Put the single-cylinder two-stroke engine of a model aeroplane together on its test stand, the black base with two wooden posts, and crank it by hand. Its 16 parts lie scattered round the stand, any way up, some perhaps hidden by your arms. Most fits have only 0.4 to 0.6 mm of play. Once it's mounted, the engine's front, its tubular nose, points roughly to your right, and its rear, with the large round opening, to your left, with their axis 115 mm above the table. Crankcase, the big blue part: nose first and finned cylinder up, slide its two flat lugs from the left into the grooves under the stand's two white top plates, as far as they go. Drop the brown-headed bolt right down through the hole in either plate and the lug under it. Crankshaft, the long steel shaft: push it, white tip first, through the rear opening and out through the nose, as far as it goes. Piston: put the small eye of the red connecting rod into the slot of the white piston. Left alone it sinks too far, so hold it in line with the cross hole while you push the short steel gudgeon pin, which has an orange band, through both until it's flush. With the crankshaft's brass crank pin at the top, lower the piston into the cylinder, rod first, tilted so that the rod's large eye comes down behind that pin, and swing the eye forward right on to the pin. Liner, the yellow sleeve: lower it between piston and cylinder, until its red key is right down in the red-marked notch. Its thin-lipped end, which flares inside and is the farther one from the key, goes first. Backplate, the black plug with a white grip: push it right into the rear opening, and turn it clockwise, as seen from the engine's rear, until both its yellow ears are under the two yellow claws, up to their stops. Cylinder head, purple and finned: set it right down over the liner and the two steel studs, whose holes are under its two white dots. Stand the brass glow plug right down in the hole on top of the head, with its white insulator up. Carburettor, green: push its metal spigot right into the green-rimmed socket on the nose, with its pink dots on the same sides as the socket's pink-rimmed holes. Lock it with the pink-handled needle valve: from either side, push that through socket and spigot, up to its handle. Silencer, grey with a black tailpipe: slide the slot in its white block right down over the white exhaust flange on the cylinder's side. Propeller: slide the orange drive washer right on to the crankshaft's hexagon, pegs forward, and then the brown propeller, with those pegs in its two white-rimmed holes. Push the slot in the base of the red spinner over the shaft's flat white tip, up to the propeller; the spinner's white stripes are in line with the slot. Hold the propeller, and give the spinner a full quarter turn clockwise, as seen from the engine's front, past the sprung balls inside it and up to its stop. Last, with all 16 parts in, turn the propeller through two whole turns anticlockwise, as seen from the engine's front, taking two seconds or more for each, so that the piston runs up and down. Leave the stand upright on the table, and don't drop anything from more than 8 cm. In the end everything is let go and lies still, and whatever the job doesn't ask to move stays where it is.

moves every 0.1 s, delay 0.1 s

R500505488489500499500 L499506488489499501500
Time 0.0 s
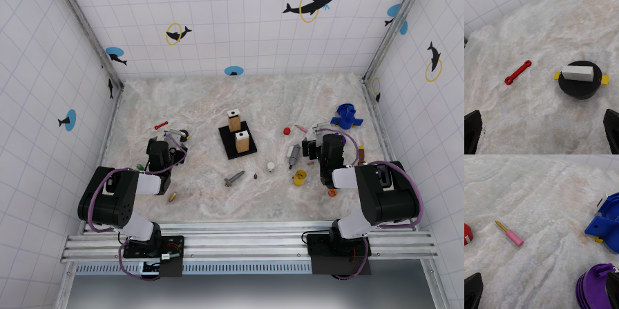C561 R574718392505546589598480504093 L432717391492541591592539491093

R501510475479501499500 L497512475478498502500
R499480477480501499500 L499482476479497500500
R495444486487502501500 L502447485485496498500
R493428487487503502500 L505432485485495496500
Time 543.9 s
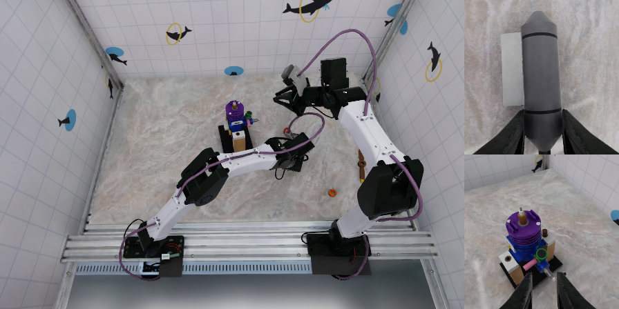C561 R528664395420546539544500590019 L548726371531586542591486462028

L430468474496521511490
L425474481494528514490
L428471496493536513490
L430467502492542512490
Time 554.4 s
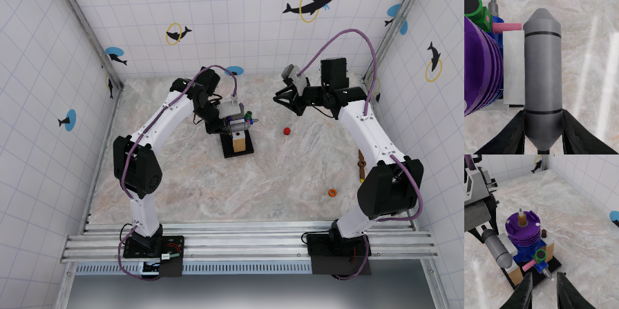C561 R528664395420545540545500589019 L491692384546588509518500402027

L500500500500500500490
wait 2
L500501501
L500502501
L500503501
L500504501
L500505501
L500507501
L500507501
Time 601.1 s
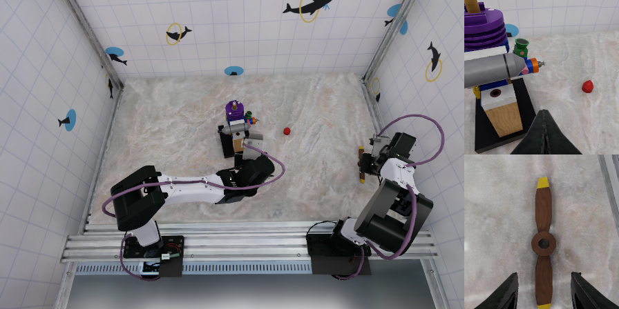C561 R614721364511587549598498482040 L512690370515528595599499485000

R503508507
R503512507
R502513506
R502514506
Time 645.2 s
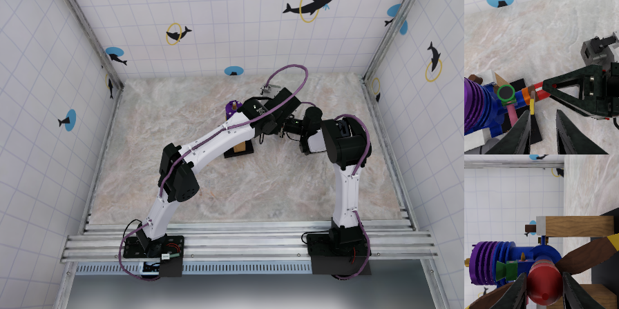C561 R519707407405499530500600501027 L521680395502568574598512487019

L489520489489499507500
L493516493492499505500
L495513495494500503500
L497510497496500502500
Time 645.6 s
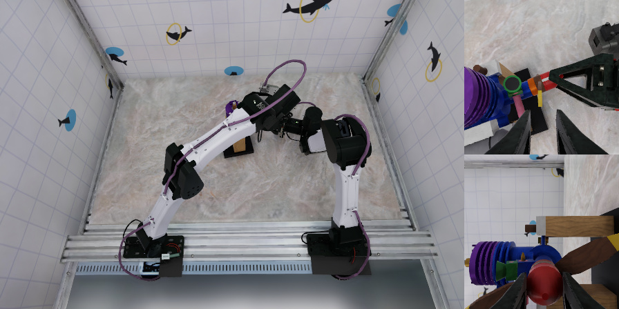C561 R519707407405499530500600501027 L519683393499573568598515486019

L498508498497499501500
L498507500
L498505500
hold
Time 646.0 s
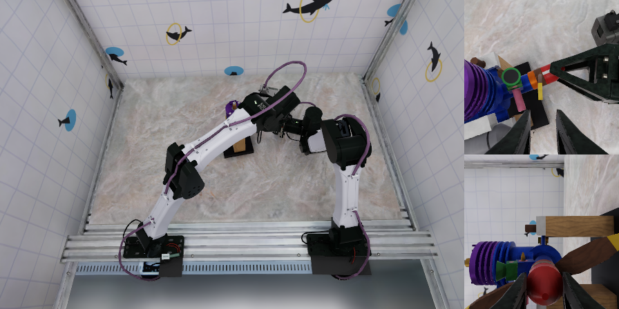C561 R519707407405499530500600501027 L518685392497575566598516486019

L499497502
L499497502
L499497502
L500497501
L500497500
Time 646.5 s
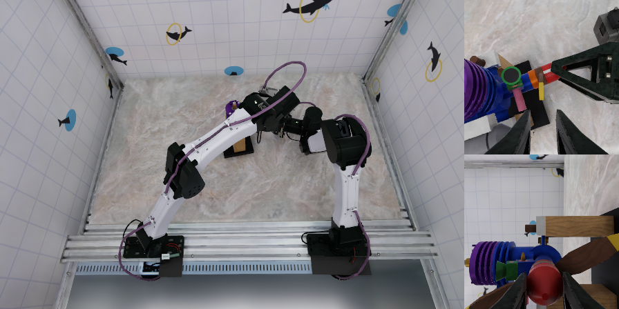C561 R519707407405499530500600501027 L518685392497576565598516486019

L501498500
L501498500
hold
L500498500
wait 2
L500504505
L500508509
L500511513
L501514514
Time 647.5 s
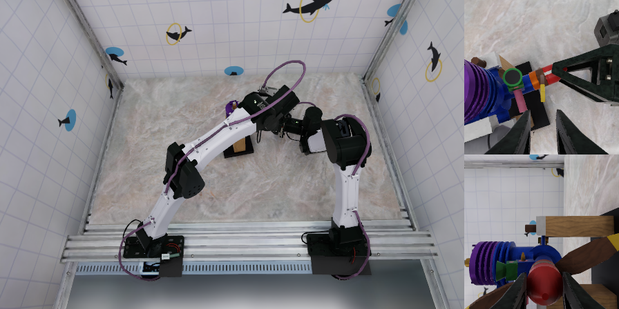C561 R519707407405499530500600501027 L518685393497575566598515487019

L503515513
L504518510
L505520509
L505518507
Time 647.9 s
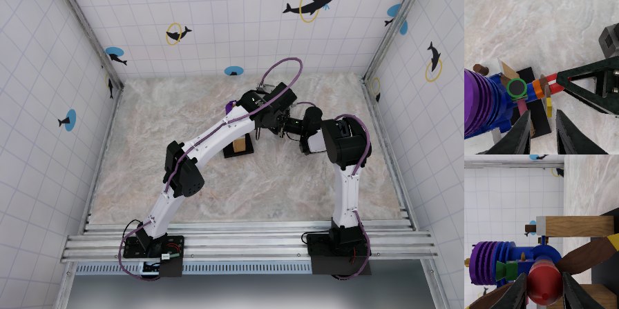C561 R519707407405499530500600501027 L517686396497575566598514489019

L504519507
L503520507
L502519506
L503516505
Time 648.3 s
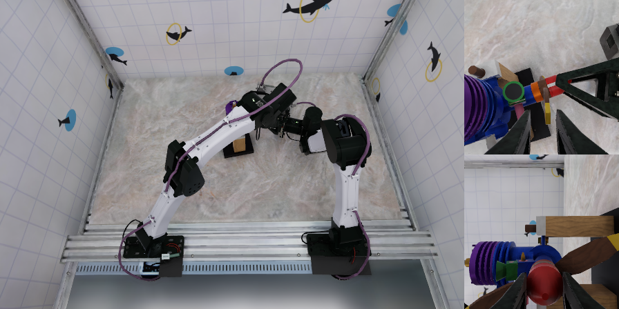C561 R519707407405499530500600501027 L517688397497575566598514489019

L503513504
L504512503
L503512503
L503512503
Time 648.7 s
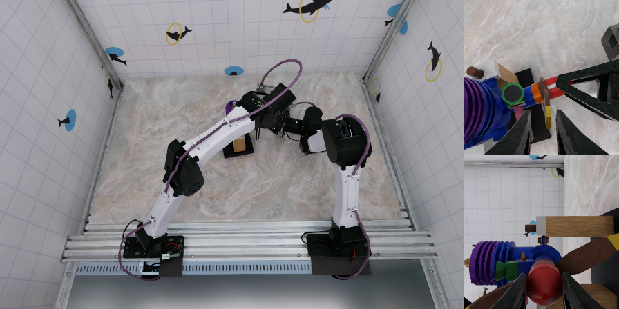C561 R519707407405499530500600501027 L517688398497575566598514489019

L502511502
L502507502
L501505501
L501502501
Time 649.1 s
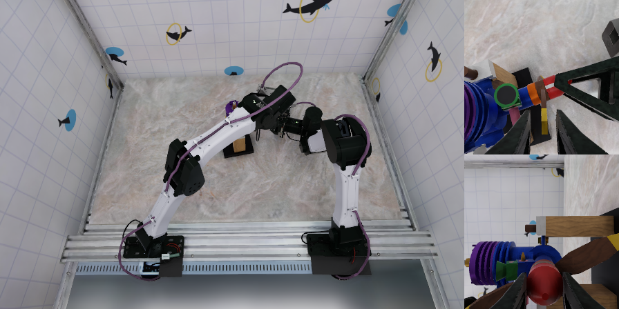C561 R519707407405499530500600501027 L518691398497575566598515487019

hold
hold
L499500500500500500495
L499499500500499500495
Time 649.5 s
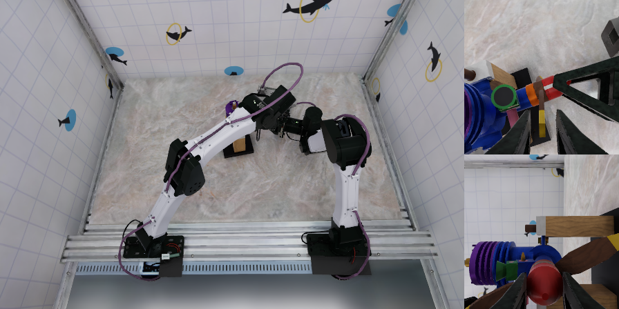C561 R519707407405499530500600501027 L518692398497575566598515487019

L499499500500499500494
L499499500500500500495
L500498499500500500495
L500498499500500500495
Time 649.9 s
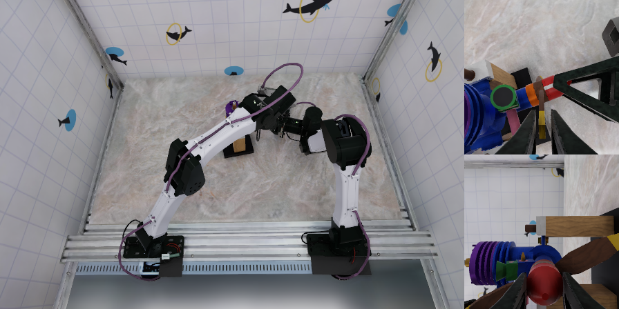C561 R519707407405499530500600501027 L518692399497575566598515487010

L499498499500500500495
L500498499500500500495
L500498499
L500498499
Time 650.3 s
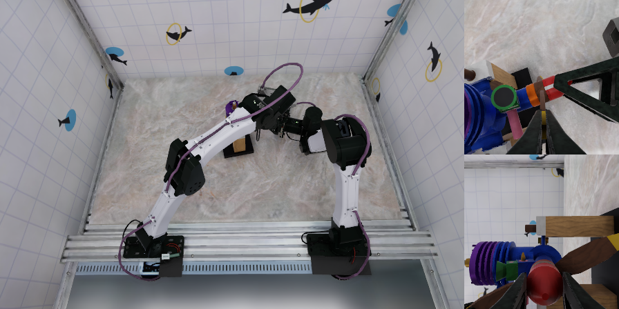C561 R519707407405499530500600501027 L518692399497575566598515487003

L500498499
L500498499500500499507
L500498499
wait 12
R499500500493500499500 L500500499502500500500
R498501500485500497500 L501501498504500501500
R498501500478500496500 L501501497506500502500
R498502499474500495500 L501501497507500503500
R498502499473499495500 L499502498508499504500
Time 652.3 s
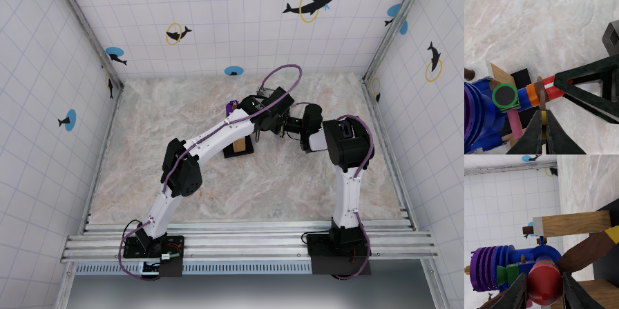C561 R519707407405505530502599489027 L517692398498574567598514487003

R498503499472499495500 L500502498508499504500
R498502499472498494500 L500502498508499504500
R499502499472498494500 L500502498508499504500
R499502499471498495500 L499502498509499504500
